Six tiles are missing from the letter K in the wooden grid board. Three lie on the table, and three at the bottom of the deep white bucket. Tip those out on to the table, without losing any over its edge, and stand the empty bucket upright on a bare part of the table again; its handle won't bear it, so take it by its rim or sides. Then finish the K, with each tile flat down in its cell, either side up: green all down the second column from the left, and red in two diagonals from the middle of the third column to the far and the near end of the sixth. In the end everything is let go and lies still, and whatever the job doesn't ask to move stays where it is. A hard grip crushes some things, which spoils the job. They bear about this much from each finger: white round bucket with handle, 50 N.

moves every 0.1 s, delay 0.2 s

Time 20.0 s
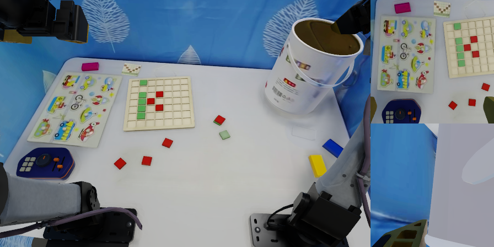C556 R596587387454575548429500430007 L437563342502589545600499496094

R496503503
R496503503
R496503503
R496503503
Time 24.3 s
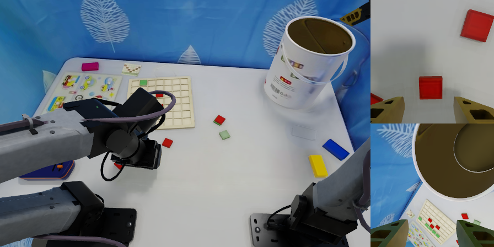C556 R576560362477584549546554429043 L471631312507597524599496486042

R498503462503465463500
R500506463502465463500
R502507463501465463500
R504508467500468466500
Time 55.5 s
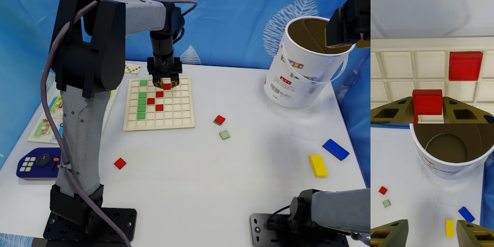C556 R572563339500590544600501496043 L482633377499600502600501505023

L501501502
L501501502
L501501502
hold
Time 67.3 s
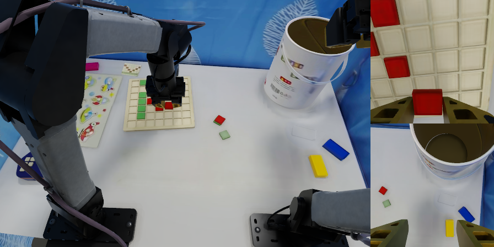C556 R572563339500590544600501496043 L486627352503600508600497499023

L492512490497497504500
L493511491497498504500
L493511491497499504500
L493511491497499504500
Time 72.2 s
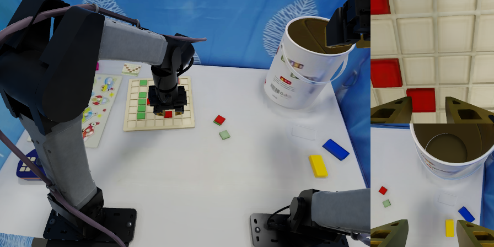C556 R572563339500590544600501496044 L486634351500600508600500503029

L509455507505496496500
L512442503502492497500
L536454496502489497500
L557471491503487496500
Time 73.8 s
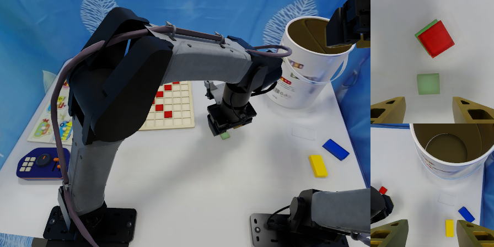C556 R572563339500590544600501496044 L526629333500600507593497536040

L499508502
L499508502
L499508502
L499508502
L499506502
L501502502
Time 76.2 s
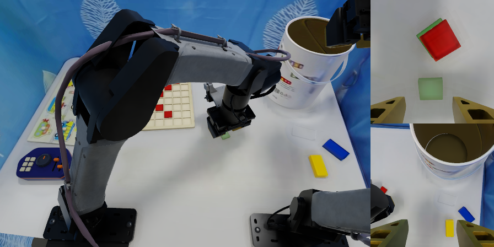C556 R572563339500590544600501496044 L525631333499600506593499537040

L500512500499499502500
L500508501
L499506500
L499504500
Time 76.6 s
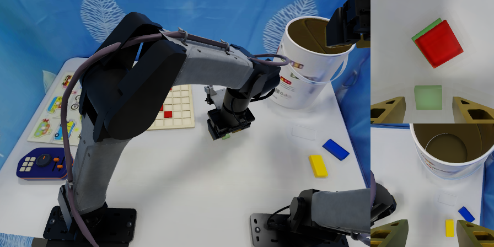C556 R572563339500590544600501496044 L526635333497600505593501537040

L498503499
L497503499
L497503499
L497503499
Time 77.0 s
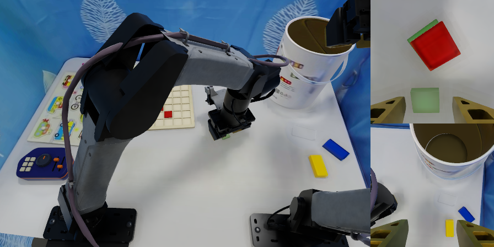C556 R572563339500590544600501496044 L526635333498600505593500537040

L497503499
L497503499
L498503499
L498502499
L498502499
L498501499
L498501499
L498501499
L498501499
L498501499
L498501499
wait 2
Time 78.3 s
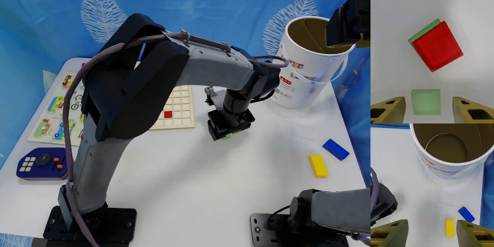C556 R572563339500590544600501496044 L526636333497600505593501538040

hold
L499500500500500501479
L500499500500500501479
L500499500500500501490
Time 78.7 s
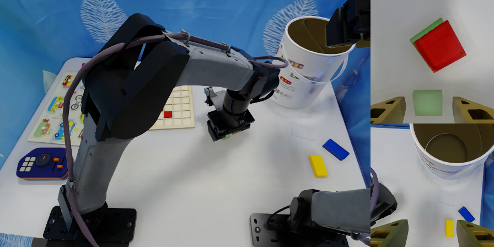C556 R572563339500590544600501496044 L526636333497600505593501538035

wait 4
L501499502
L506485505503500496500
L511471508505500492500
L507452509505504493500
L504433511504507494500
L484439522504509495500
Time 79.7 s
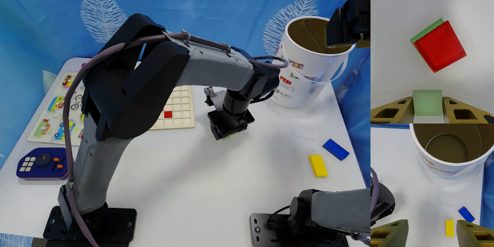C556 R572563339500590544600501496044 L525635332496600504593502538023

L465456532504510495500
L448475538504510497500
L441486538503512498500
L441490537503513499500
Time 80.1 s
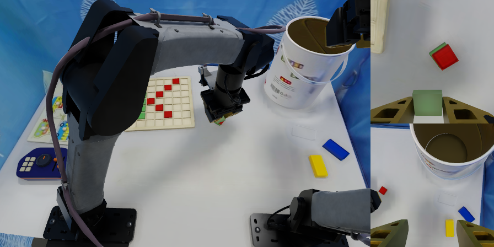C556 R572563339500590544600501496044 L518622340498600506594500535023

L444489539504514497500
L447488542504514497500
L450488545505515497500
L450489545504515497500
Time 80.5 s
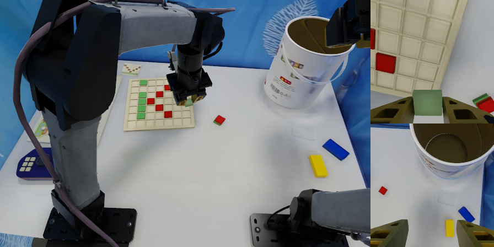C556 R572563339500590544600501496044 L497622353497600506595501530023

L450491545504515497500
L449494545503515497500
L448498542502515498500
L462516530500518498500
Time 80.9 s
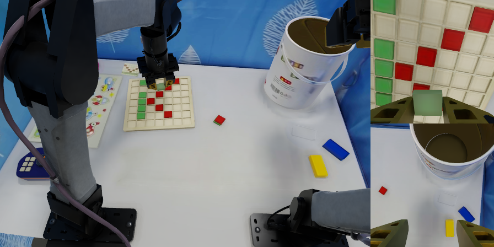C556 R572563339500590544600501496044 L476621367497600508597501524023

L475533516497520498500
L492532507497517498500
L502524499497513498500
L505511497499508498500
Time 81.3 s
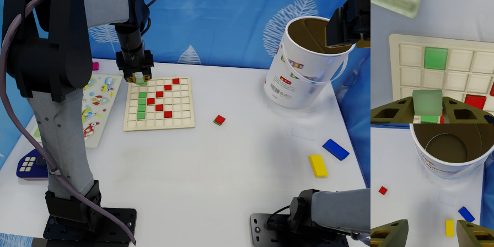C556 R572563339500590544600501496044 L461628377497600507599502514023

L505504499500505497500
L504502499500504497500
L504502499500503497500
L505502499500503497500
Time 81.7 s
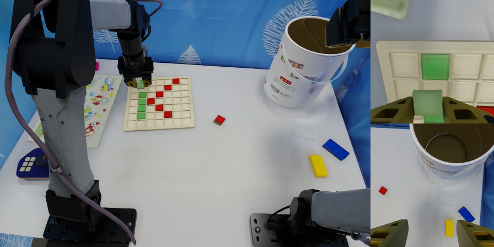C556 R572563339500590544600501496044 L461632377497600505600503508023

L505502498500503497500
L505502499500503497500
L505502498500503497500
L505502498500503497500
L505502498500503497500
L505502498500502497500
L505502498500502497500
L504501499500502498500
L504500500
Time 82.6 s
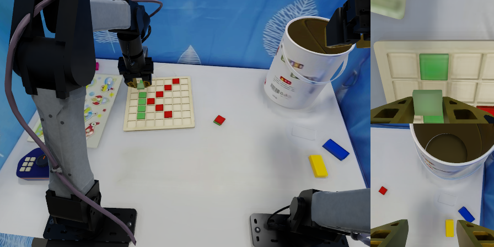C556 R572563339500590544600501496044 L461632377497600505600502507023

L503500500
L503500500
L503500500
L503500500
L503500500
L503500500
L502500500
L502500499
hold
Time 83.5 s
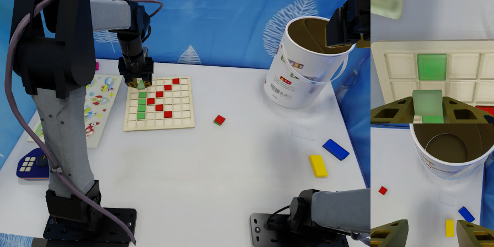C556 R572563339500590544600501496044 L461632377498600505600502506023

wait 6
L500500501
L501503502
L500504501
L500505500
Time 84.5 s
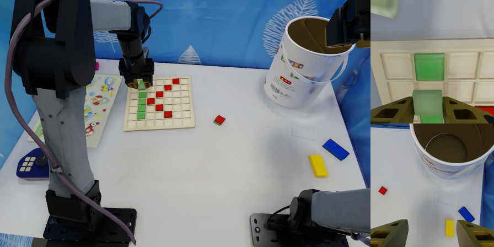C556 R572563339500590544600501496044 L462633377499600505600501505023

L500505499
L500503499
L500503499
L500503499
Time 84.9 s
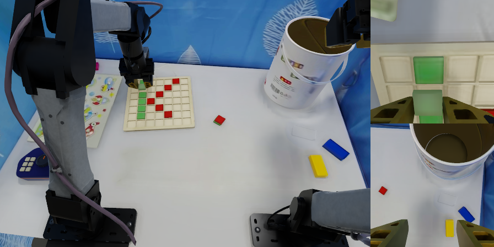C556 R572563339500590544600501496044 L462633377499600506600501505023

L500503499
L500503499
L500503499
L500503499
L500503499
L500503499
L500503499
L500503499
L500503500
L500502500
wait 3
L503498501501500500504
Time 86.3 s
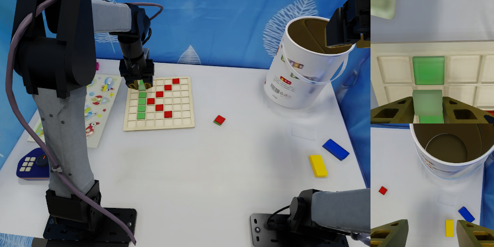C556 R572563339500590544600501496044 L462634377499600505600501505023

L505497503
L506497504502500499500
L506497505
L504498504
L503500502
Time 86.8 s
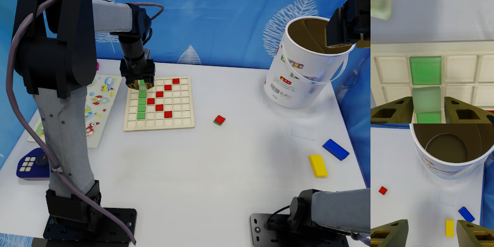C556 R572563339500590544600501496044 L462634377499600505600501505026

L503500501
L502500500
L502500499
L502499500
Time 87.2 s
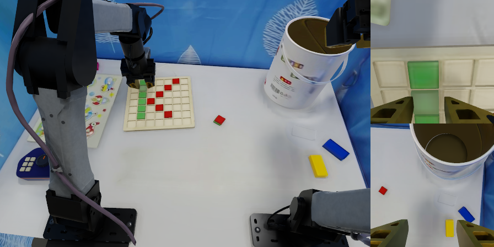C556 R572563339500590544600501496044 L463634378500600507600500504026

L502499500
L502499499
L502499500
L502499499
L502499500
L502499500
L502499500
L502499500
L502499500
L502499500
L502499500
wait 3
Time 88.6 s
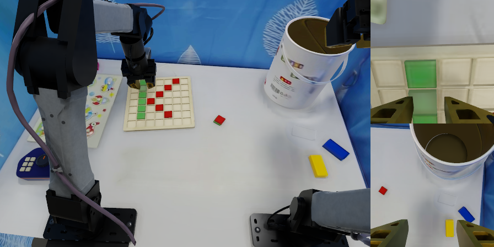C556 R572563339500590544600501496044 L463634377500600506600500504026

hold
L500493502502500500505
L501488505504500500505
L501479507506500499500
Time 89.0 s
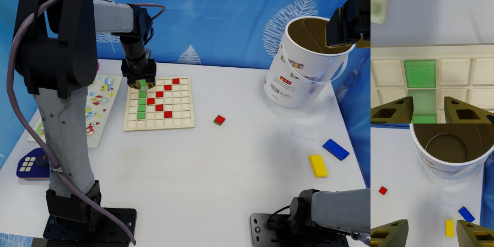C556 R572563339500590544600501496044 L463634377500600506600500505027

L501471510508500499500
L503450509508506499500
L505430508507512498500
L523434495507517498500
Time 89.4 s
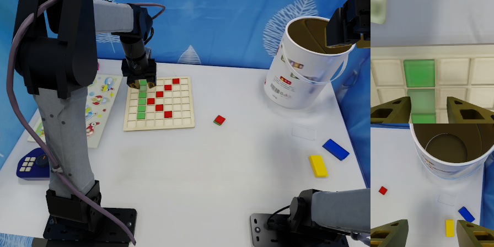C556 R572563339500590544600501496044 L463633377500600506600500505031

L541448483507521498500
L558468470505521498500
L564482465504518498500
L562489463503515498506
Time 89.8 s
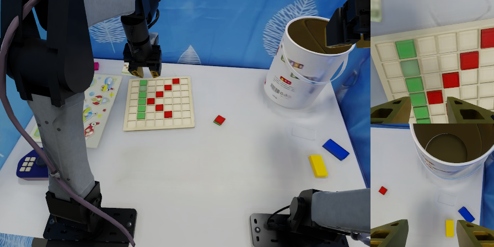C556 R572563339500590544600501496044 L472618374502600509599499490031

L562489465504513498506
L564489469505512498506
L566490473506512498500
L564491472506511498500
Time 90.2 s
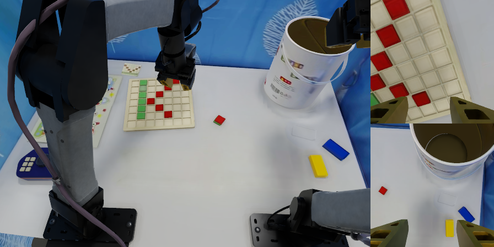C556 R572563339500590544600501496044 L495618361504600508595498469037

L564491473506511498500
L548513479502515501500
L531534483499520503500
L511535494498514504500
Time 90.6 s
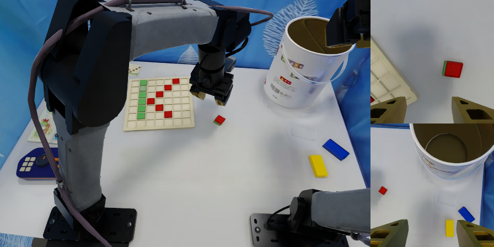C556 R572563339500590544600501496044 L518617348508599509588497452039

L498526499499508504500
L495512502500504502500
L496505503501503501500
L496503503
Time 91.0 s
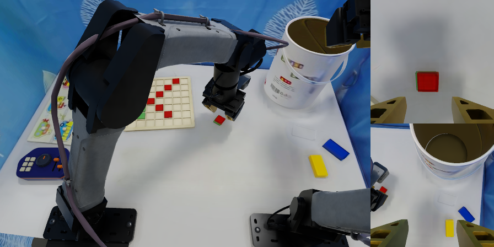C556 R572563339500590544600501496044 L524627345506600507582498443039

L495503503
L495503503
L496502503
L496502503
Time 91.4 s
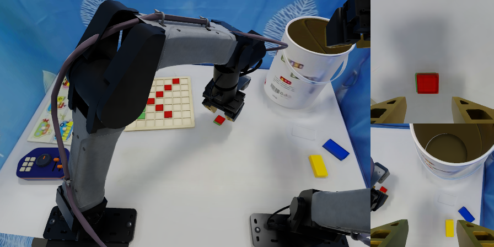C556 R572563339500590544600501496044 L524627345507600507581499442039

L496502503
L496502503
L496502503
L496502503
L497501503
L498501502
L498501502
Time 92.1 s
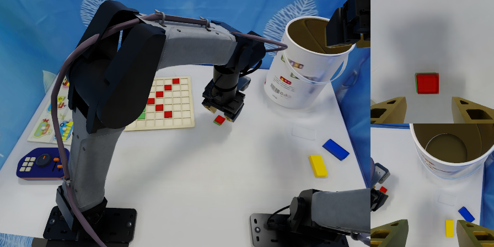C556 R572563339500590544600501496044 L523628344507600507581499441039

L498501502
L498501501
L498501501
L498500501
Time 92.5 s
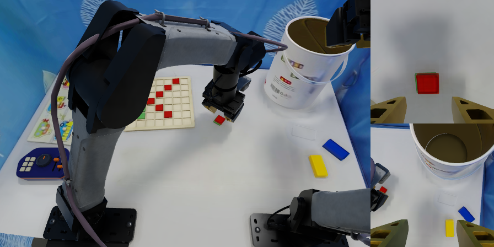C556 R572563339500590544600501496044 L523628344507600507580499440039

L499500502
L499500502
L499500502
L499500502
L499500502
L499500502
L499500502
L499507502499500501500
L500513503
L501517503499500502500
L500515501498500502500
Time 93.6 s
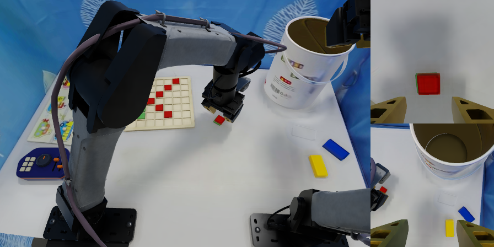C556 R572563339500590544600501496044 L523629345506600506580499440039

L500511500
L501507501
L501503501
hold
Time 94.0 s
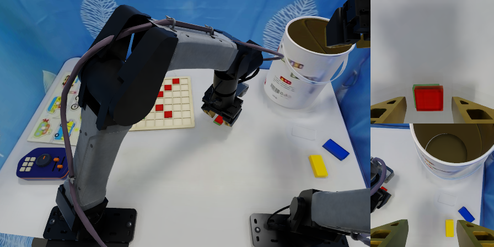C556 R572563339500590544600501496044 L523634345504600504580500440039

hold
hold
hold
L499501499499500501481
L500501500500500501481
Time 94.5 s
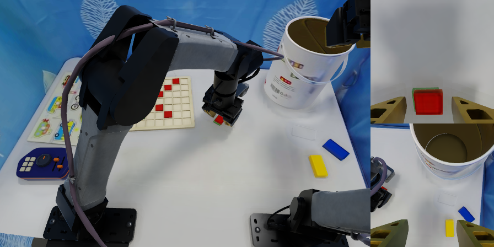C556 R572563339500590544600501496044 L523634345504600505580499440039

L500500500500500501490
hold
hold
hold
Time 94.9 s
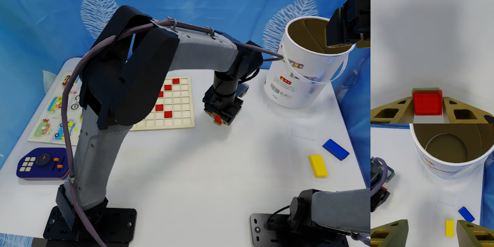C556 R572563339500590544600501496044 L523635345504600505580499440023

L500500500500500500507
hold
L504485503503500497500
L508471507506500494500
L503451507505493495500
L498431508505485496500
L474436508506474495500
L452453508509466493500
L428473502506462495500
L421488499504461497500
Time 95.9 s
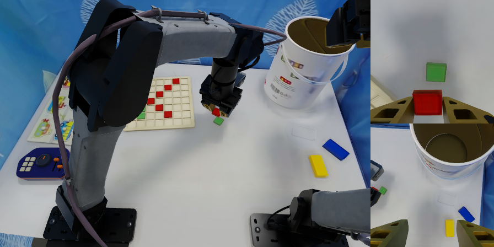C556 R572563339500590544600501496044 L518623345503600505587500451023

L440512498502462499500
L459531498500463501500
L481530496499475501500
L494521494498486500500
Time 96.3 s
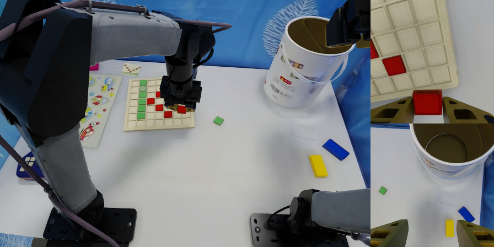C556 R572563339500590544600501496044 L494624345500600508599500489023

L500509497500493499500
L501502499500496499500
L501500499500497499500
hold
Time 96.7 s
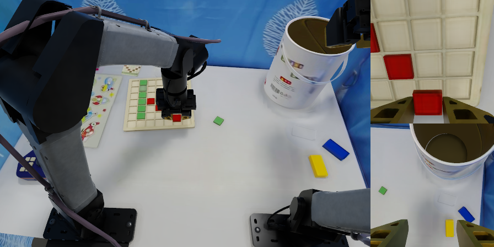C556 R572563339500590544600501496044 L491631344498600507600502502023

hold
L501503499
L500507500
L500510499
L499510498
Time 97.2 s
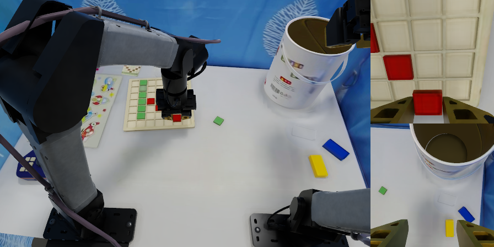C556 R572563339500590544600501496044 L491631344499600507600501503023

L499506498
L500503499
hold
hold
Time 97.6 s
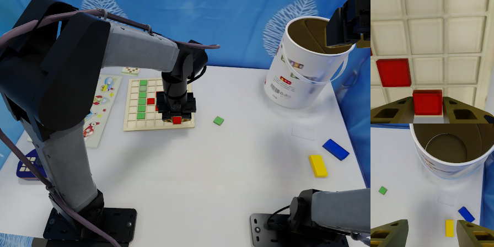C556 R572563339500590544600501496044 L491634344498600507600501503023

hold
hold
hold
hold
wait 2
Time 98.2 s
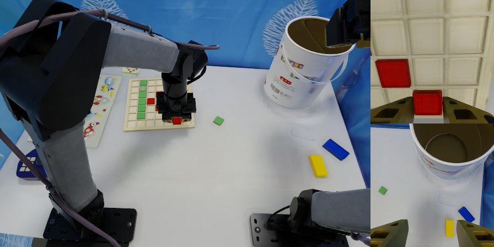C556 R572563339500590544600501496044 L491634344498600507600501504023

L501498500
L501496502501501500500
L503496501501501500514
L506496501502501499500
L507497500501501499496
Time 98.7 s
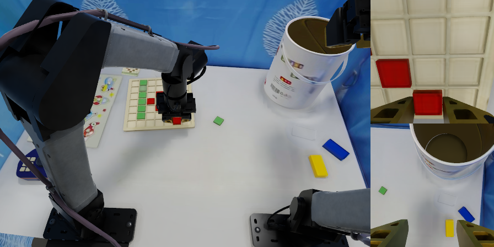C556 R572563339500590544600501496044 L491634344498600507600501505026

L507496499501501499490
L505498498501501500495
L504499498
L504499497
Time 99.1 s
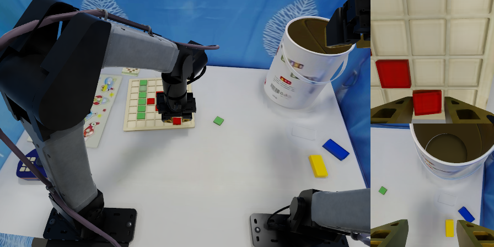C556 R572563339500590544600501496044 L491634344499600507600501506026

L504499497
L504498498
L504498498
L504498498
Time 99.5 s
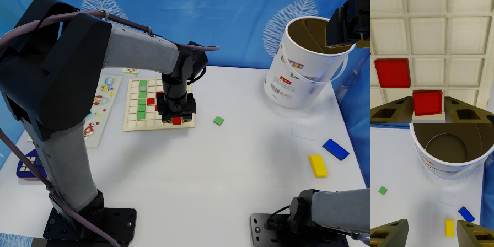C556 R572563339500590544600501496044 L491635344499600507600501506026

L504497498
L504497498
L504497499
L504497498
L504497498
L504498498
L504498498
L504497498
L504498498
L504498498
L504497498
L504497498
L504498498
L504498498
L504497498
L504497498
L504498498
L504498498
L504498498
L504497498
L506493500501502499505
L507488503503502498505
L509480506505502496500
L511472508508502494500
L509465508505501495500
L506461507500501496500
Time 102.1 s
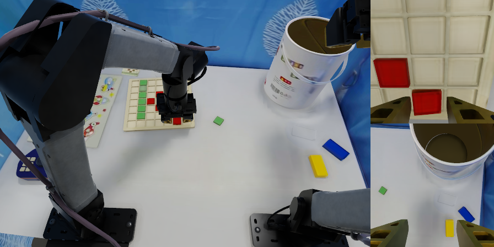C556 R572563339500590544600501496044 L491634344499600508600501506030

L503482503498501499500
L502503501499502500500
L500508500
L499508499
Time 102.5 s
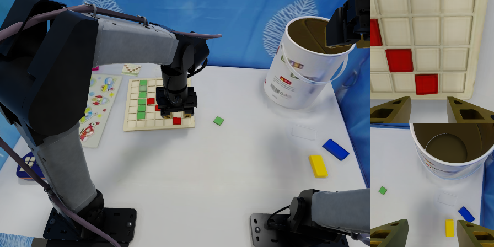C556 R572563339500590544600501496044 L492628344500600507600500506030

L499505499
L499502499
hold
hold
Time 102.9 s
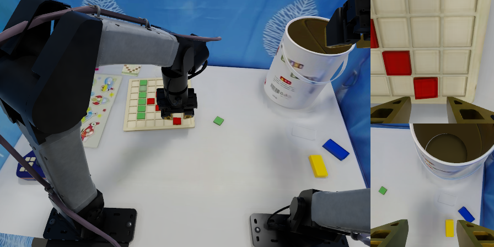C556 R572563339500590544600501496044 L492630344499600506600500506030

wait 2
L498505501499501501500
L497509501
L497512501
L497511500
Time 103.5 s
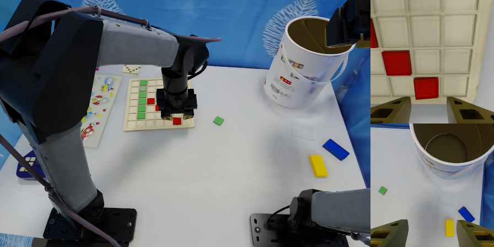C556 R572563339500590544600501496044 L492631344499600506600501505030

L497507500
L498504500
L498502501
L498501501
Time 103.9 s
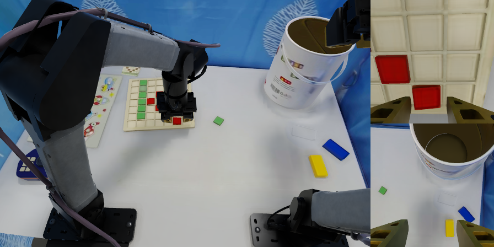C556 R572563339500590544600501496044 L491634344499600505600501505030

L498501501
hold
hold
hold
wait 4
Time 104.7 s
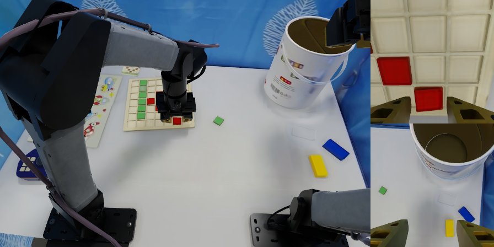C556 R572563339500590544600501496044 L491634344498600505600501505030

L504498501501500499496
L507497502502501498500
L508497502502501498500
L507497502
L505499501
L504500500
